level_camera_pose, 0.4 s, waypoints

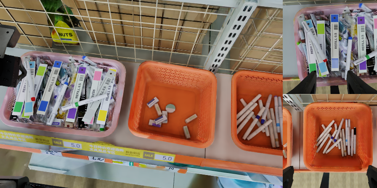R 365 505 172, 5 89 46, 99 1 -12, 90. L -308 541 276, 8 93 37, 98 -1 -18, 36. Camera 803, 0 93 37, 100 0 0
R591626293505589546599501488090 L423635319508593537598499482036

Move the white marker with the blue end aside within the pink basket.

L438666318500599511597502475036
